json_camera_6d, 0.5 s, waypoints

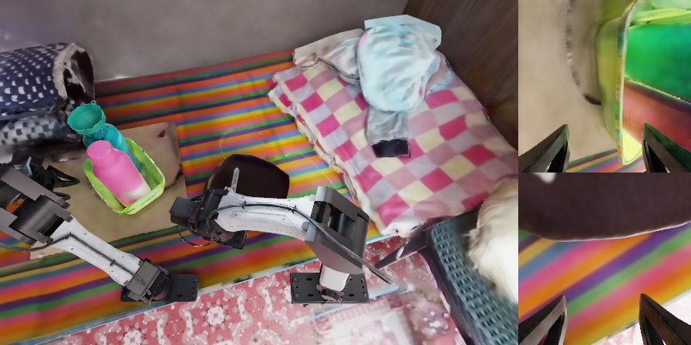R -78 170 776, 7 34 94, 96 22 -15, 59. L -539 46 805, 45 7 89, 62 -74 -26, 59. Camera 847, 2 -50 -86
{"right": {"position": [-0.078, 0.170, 0.776], "rotation": [0.263, -0.912, 0.314, 0.962, 0.225, -0.152], "gripper": 0.059}, "left": {"position": [-0.539, 0.046, 0.805], "rotation": [-0.643, -0.665, 0.380, 0.618, -0.743, -0.256], "gripper": 0.059}}

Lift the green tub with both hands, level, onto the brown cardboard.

{"right": {"position": [-0.085, 0.162, 0.771], "rotation": [0.276, -0.912, 0.304, 0.960, 0.245, -0.135], "gripper": 0.060}, "left": {"position": [-0.539, 0.046, 0.805], "rotation": [-0.643, -0.665, 0.380, 0.618, -0.743, -0.256], "gripper": 0.060}}
